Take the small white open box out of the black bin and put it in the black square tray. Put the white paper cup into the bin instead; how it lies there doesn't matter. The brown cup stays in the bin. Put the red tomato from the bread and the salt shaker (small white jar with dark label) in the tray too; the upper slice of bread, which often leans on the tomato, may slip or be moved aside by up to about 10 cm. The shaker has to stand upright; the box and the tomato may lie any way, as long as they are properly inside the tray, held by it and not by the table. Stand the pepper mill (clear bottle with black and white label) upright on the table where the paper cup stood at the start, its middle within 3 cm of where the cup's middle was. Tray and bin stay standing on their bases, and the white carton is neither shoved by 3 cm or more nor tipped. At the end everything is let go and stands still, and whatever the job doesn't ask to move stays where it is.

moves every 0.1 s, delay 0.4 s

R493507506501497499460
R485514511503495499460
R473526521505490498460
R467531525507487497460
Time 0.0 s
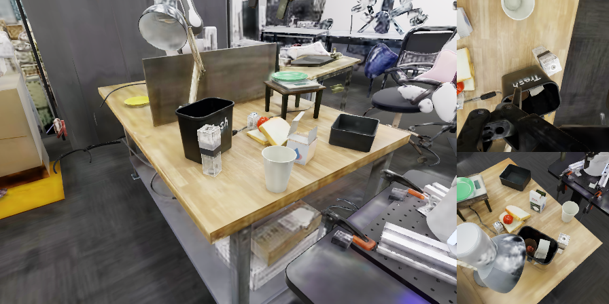C529 R516508415471596495425474439089e616433330

R463534529509483496463
R461535530511480496472
R461535530511480495482
R462536531511479495491
R463537529511479495500
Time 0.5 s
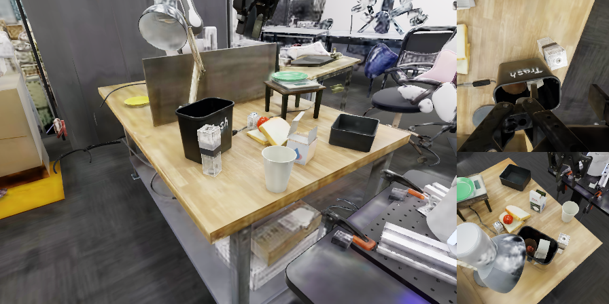C529 R503521425477597499439485422048e603433343

R464539528511479496500
R468543525511480496500
R471546523510482496500
R479546517508486497500
R483543512506489498500
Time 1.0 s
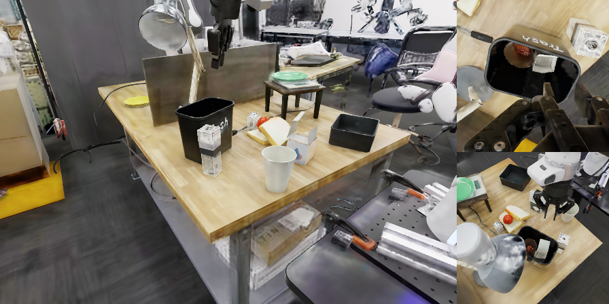C529 R485540438483598510471505405030e585438359

R492534507503494499500
R496527504
R499512502
R498502501
R499497500
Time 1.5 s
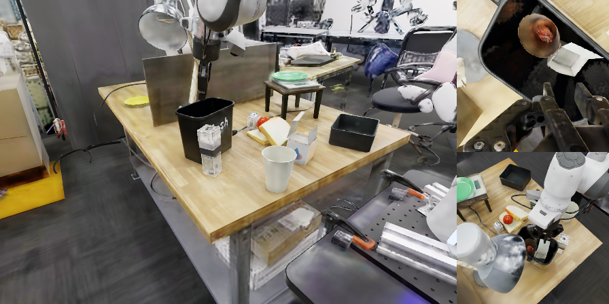C529 R473566447484597519499520402030e570449371

hold
hold
hold
R498511501
R496522503
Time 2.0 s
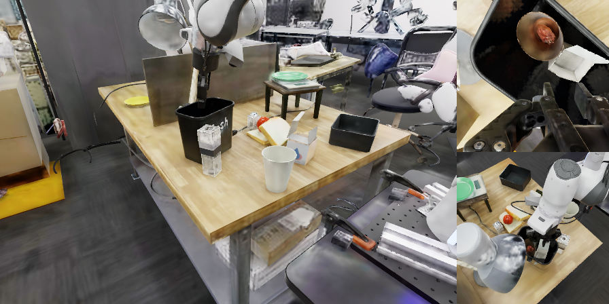C529 R473569448484597520499520402030e567452373

R493531506
R492531508502499500500
R494525506
R494522505
R495518505
R495516506
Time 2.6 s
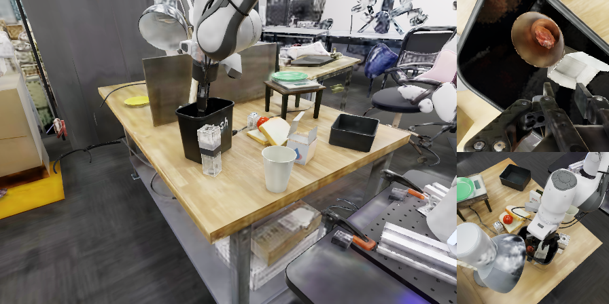C529 R472580449484597520499520402030e563456376

R496514504
R497513504
R497511503
R497510503
R497508503
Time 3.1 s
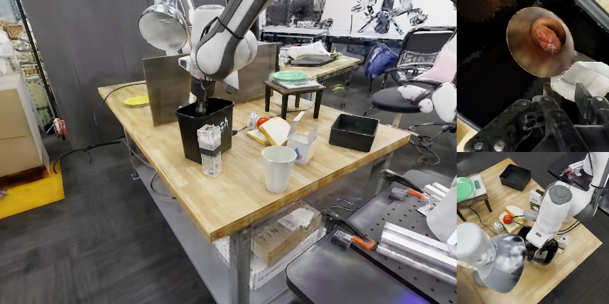C529 R470589451485597520500521402030e559462379

R498507503
R498504502
R498501501
hold
hold
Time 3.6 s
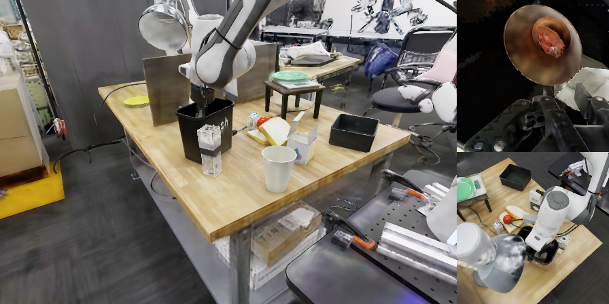C529 R469594452485597520500521402030e557466381

hold
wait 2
R500501501500500500470
R500501501500500500470
R500501500500500500473
R500500500500500500482
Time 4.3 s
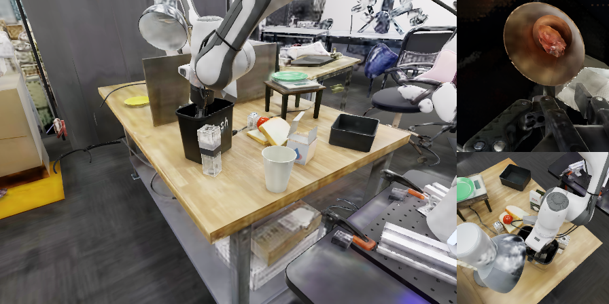C529 R468594452484597521500521402030e556466381

R500500500500500500486
R500500500500500500487
R500489500500500500487
R500477500
R501456499
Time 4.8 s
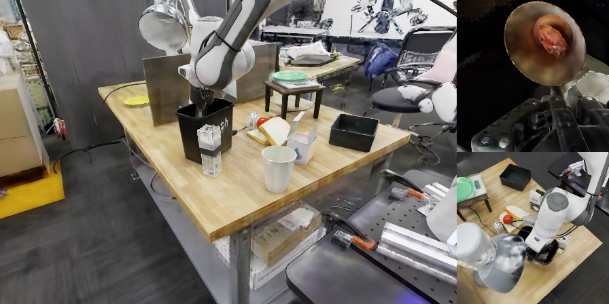C529 R468594452484597521500521402014e556466381

R502446497500500501490
R503440496501500503490
R505441495503500505490
R508446495503500504490
R509451494501499503490
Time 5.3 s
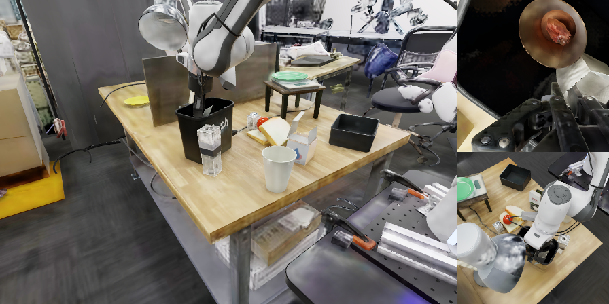C529 R468578453484596522499522403014e561459377

R511465497
R512473500
R508489499
R502497497
R500502497
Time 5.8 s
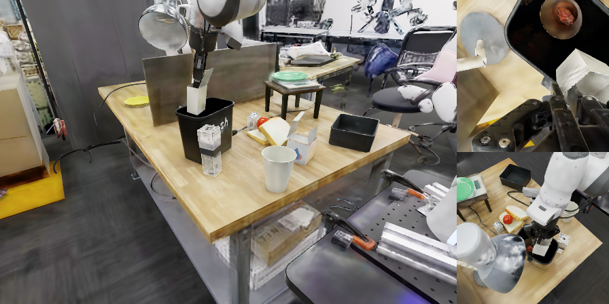C529 R470553452478594526497526404014e571447369

hold
hold
hold
hold
R508492501500500500490
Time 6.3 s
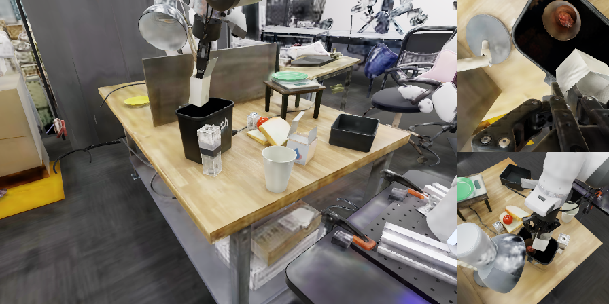C529 R473548452478594526498526403014e575444367

R517483502
R536479504500501500490
R549481505
R558491508
R559497509500501500490
R559504509499501499490
R560505509
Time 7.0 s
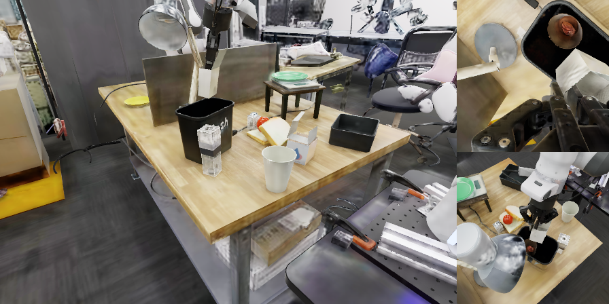C529 R483541454478594526497526404013e581441364

R559505510498500497490
R559505511497501496490
R558505511496501496490
R558504511497501497490
R559505509
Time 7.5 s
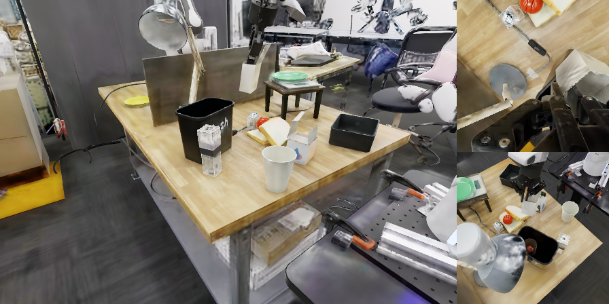C529 R515541460480595525496525403013e593436357

R558505508
R559506508
R559505509500501501490
R558505509
R558505509
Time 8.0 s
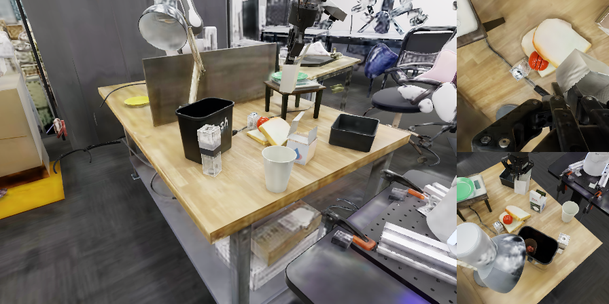C529 R546544467486597522495521402013e601434354

R558505509500501500490
R558505509
R557508509
R557509510
R555517511500501501490
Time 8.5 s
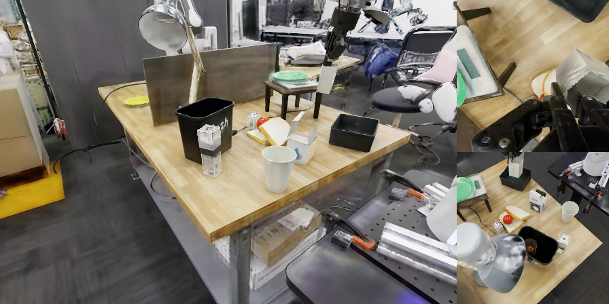C529 R579547472486597522493521403013e606434354

R553523510
R540534508
R528538508
R512535505
R505529504
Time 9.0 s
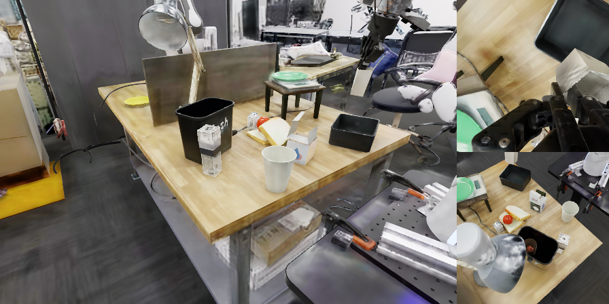C529 R610553477486596522491521403013e608435359

R499512502
R500502501
R500497500
hold
hold
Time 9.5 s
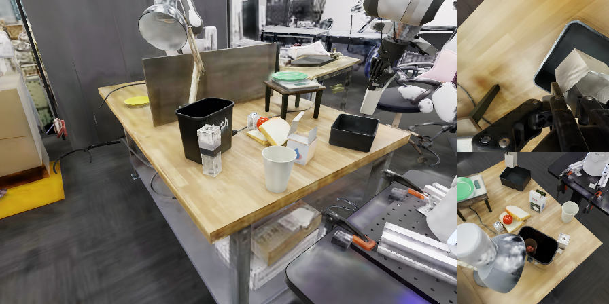C529 R620570479486596522491521403013e605440373

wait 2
R500513501497496501490
R499526501494493503490
R501537505496496502490
R501537506
R499530502
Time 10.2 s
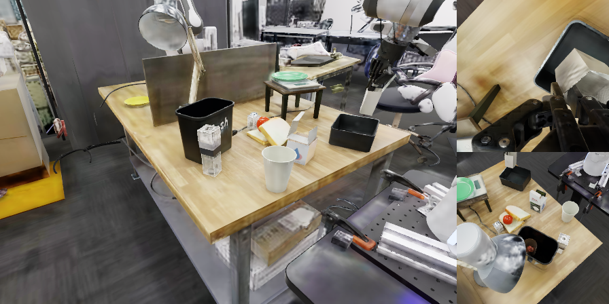C529 R620571479485597521494520402013e604441376

R500525501
R501519502
R500517503
R500514503
R501513502
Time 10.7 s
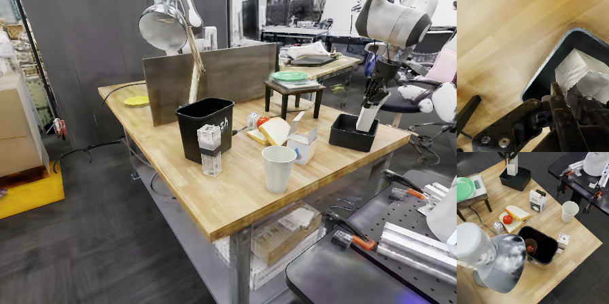C529 R620587479483597516497516401013e602447386

R501507502
R500502502
hold
hold
R500501501500500500521
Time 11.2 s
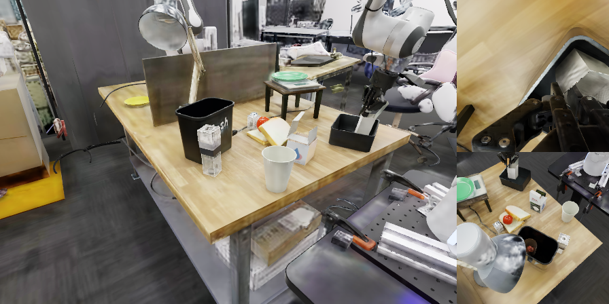C529 R620594480482597516497516401013e602451391

R500500501500500500521
R500500501500500500521
R500500500500500500513
hold
hold
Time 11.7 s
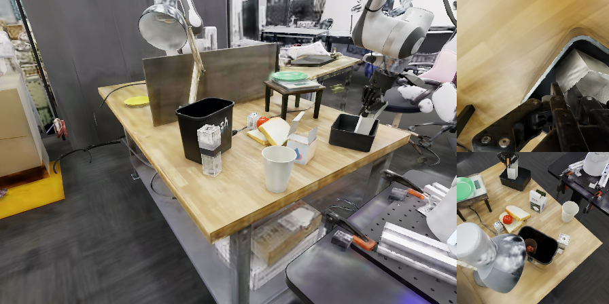C529 R620594480482597516497516401017e602451391

hold
R500489500500500500540
R500477500500500500540
R495462499499501500540
R489457498499502500534
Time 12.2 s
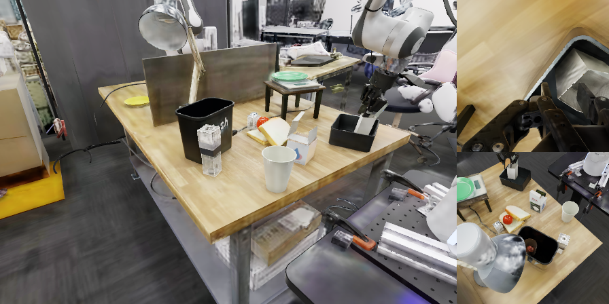C529 R620594480482597517497516401035e602451390

R471469500497506498525
R457483501496509497517
R444499503495511496508
R443504505496514496500
R445508505495516495500
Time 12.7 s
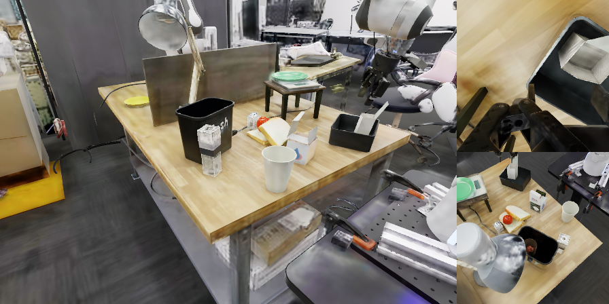C529 R615577481482597516493515401072e601445382

R444509506494516495500
R443508505494516495500
R445506506494517495500
R444506506494517495500
R443507506494516495500
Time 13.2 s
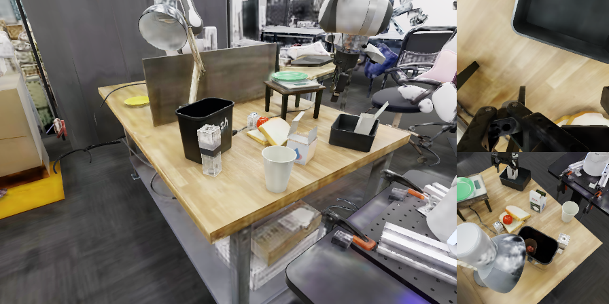C529 R583579482492599510468507405080e590446380

R443508507495515495500
R443507507495514495500
R448506506495512496500
R452505506496510497500
R464505505497508498500
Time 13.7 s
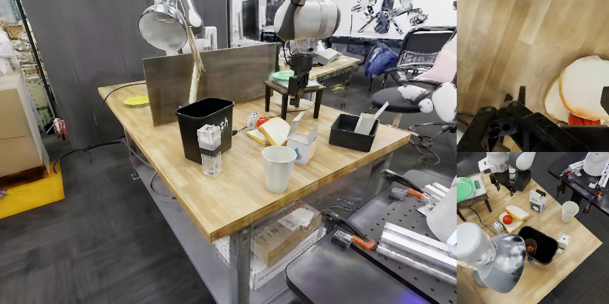C529 R554582483501600501444502417080e576454383

R471504504498505499500
R486502503
R496500502
hold
hold
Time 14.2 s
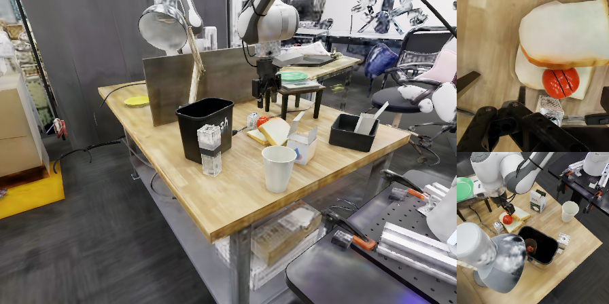C529 R529586485506600494429500429080e564465388

hold
hold
hold
hold
R498510499500490500500
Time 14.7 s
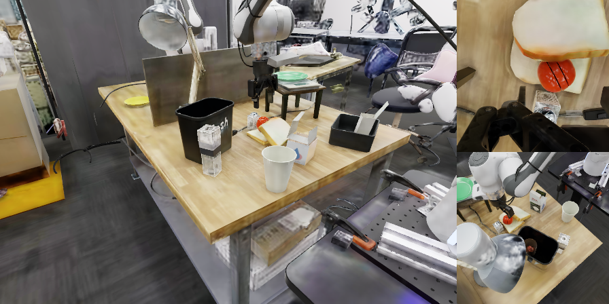C529 R527586485506600493429500430080e562468389

R497519499500481500500
R497529500501484500500
R499531501501490500500
R501526501500495500500
R501522501
R501518501
R500516501
R500513501
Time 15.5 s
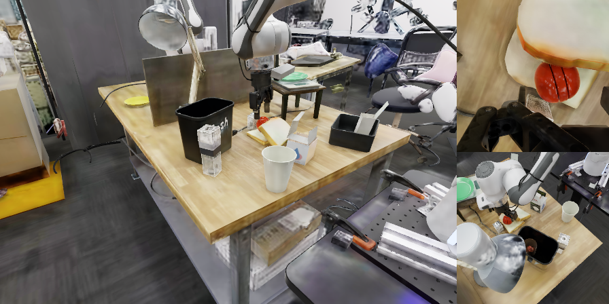C529 R526599484508600495447500415080e561472391

R500511501
R499506501
R499503501
hold
hold
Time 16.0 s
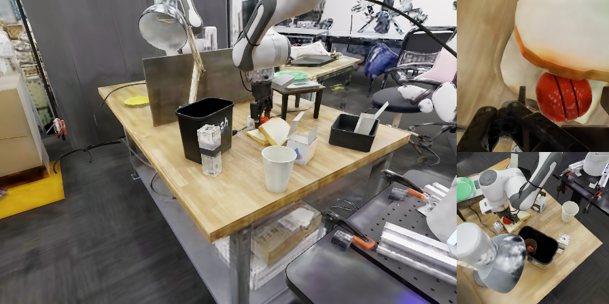C529 R527606484508600495447500415080e560476393

hold
R499501501501500500460
R499501501501500500460
R500502500500500500460
R500501500500500500460
R500500500500500500460
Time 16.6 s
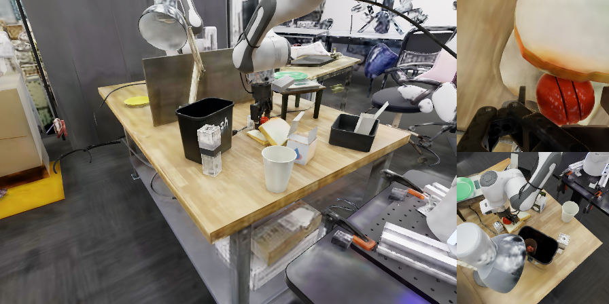C529 R527607484508600495447500415079e560477394

R500500500500500500460
R500500500500500500460
R500490500500500500460
R500479500
R504465499
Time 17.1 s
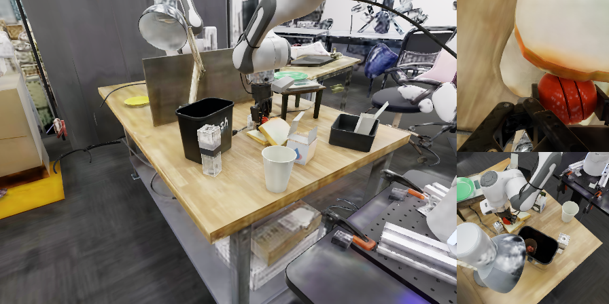C529 R527607484507600495447500415057e560476394

R508460498
R513469497500499499490
R516479496
R511493497
R503498499
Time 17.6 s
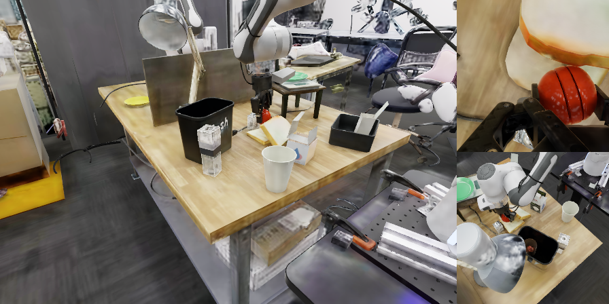C529 R527597485507600495447499415057e562472392

hold
hold
hold
hold
R512495499500498499490
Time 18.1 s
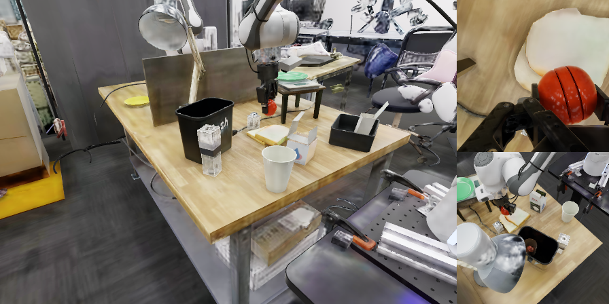C529 R532589484507600495448499414057e565465389

R523489498501497499490
R541486495500496500490
R550488492500494501490
R558493491500493501490
R559495491501493500490
R559494490500492500490
R558494491500492500490
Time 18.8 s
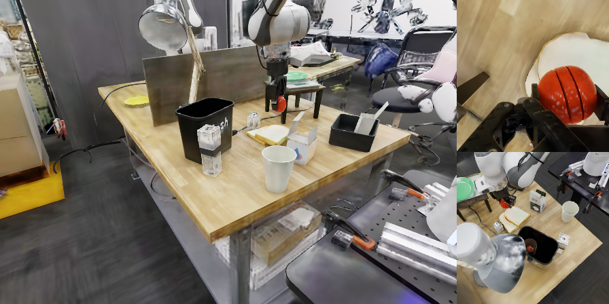C529 R547585483508600496454500411057e571459387

R559495492500493500490
R559497491500493500490
R556505491500493501490
R555512492500493501490
R541525494500495500490
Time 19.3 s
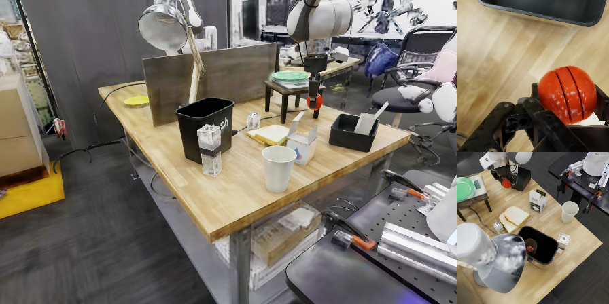C529 R576582480509600497465500406057e582451384

R528533496501496500490
R511535499
R505532500
R500524501
R499522502
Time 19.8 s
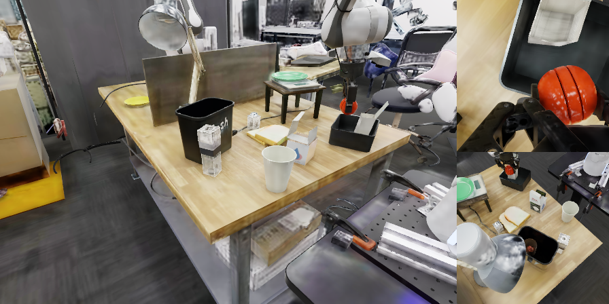C529 R604589476510600498475500403057e591449386

R499518501
R499515501
R499511501
R499510501
R499506500
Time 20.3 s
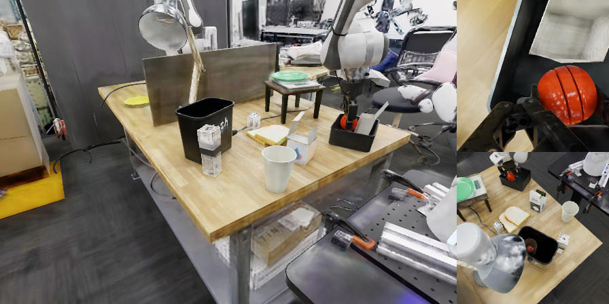C529 R606603475510600498477501403057e589456394

R499502500
hold
hold
hold
R499499500499500501514
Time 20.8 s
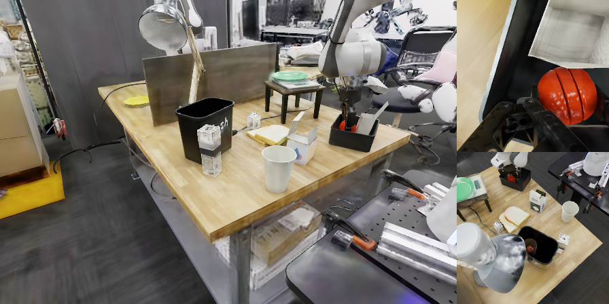C529 R606608476510600499477501403057e589459397

R500499500499500501512
R500499500500500500512
R500500500500500500507
hold
hold
hold
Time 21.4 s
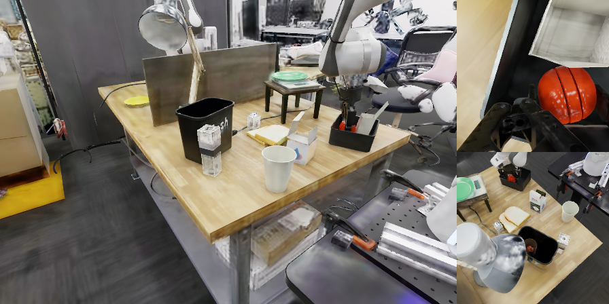C529 R606608476509600498477500403065e589459397

R500488500
R500476500
R498458496
R495450492
R481454480499500501500
R471461470499500503500
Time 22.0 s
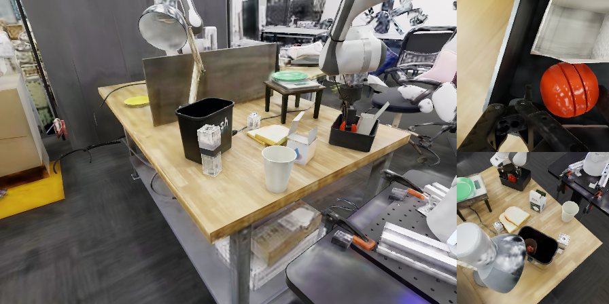C529 R606605476508600498477500403069e589457395

R462475462499500504500
R459481459499500504500
R457486458499500505500
R456486459499501506500
R458486459499501506500
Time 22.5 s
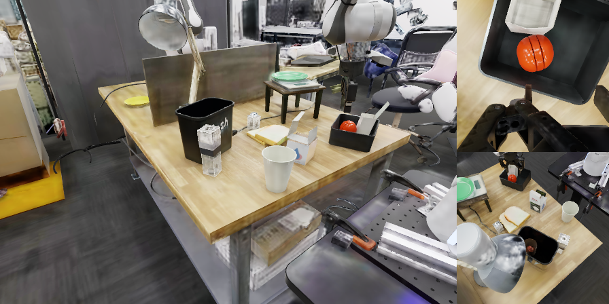C529 R596583468504600497477498403069e594444378

R457487459499500506500
R455487458499500507500
R456487459499500507500
R456486460499500506500
R455486460499501506500
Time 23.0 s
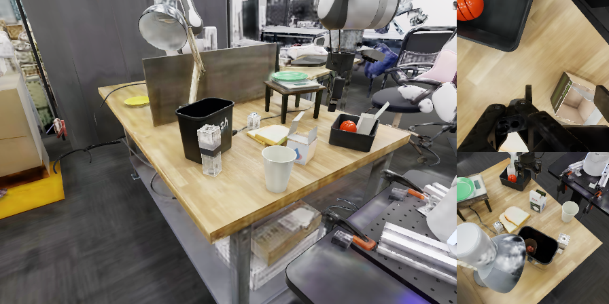C529 R573575446494600495477494403069e600436360

R455488459499501506500
R457490459499500505500
R462503464499500504500
R466514470499501503500
R482525484
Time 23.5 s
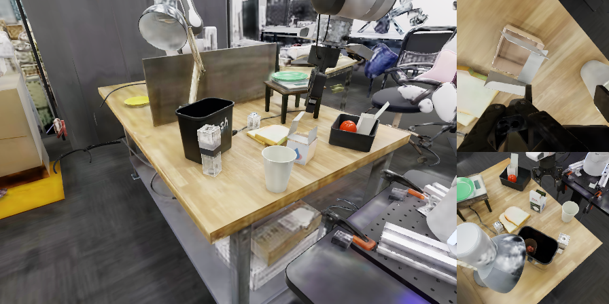C529 R547567422481598492479488403069e607433347

R491527493
R498516500
R499505500
R499498500
hold
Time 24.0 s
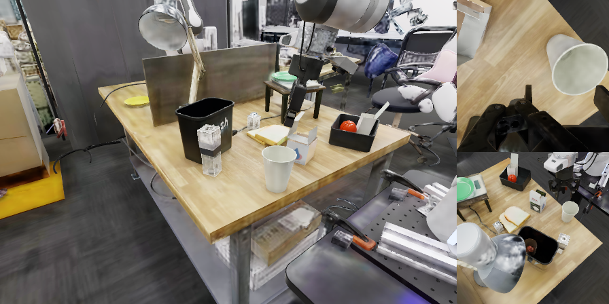C529 R533572409477597491479486403069e605433346

hold
hold
hold
hold
R497512499500500500471
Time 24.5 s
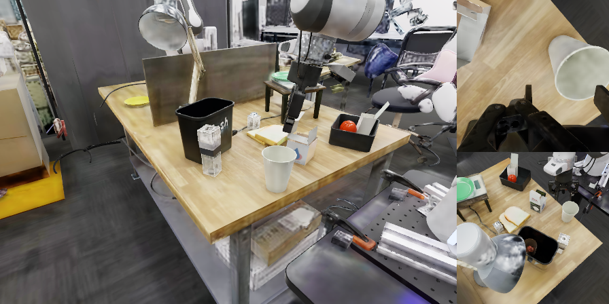C529 R533575409477597491479486403069e602433348

R494523498500499500471
R492531499501499500474
R491527500501500501484
R492520499500500501493
R494517499
R495514500
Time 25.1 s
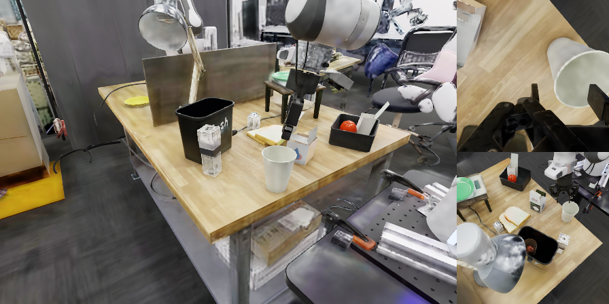C529 R532581408478597491479486403052e597434351

R496512500
R497506500
R498502501
hold
hold
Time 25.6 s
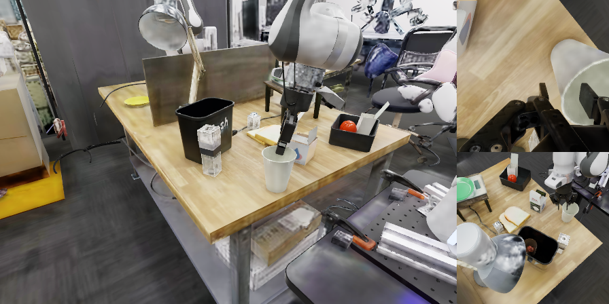C529 R529591407477597491480486403040e586437357

hold
R500501500501500501460
R500501500501500501460
R501502500500500500462
R500501500500500499472
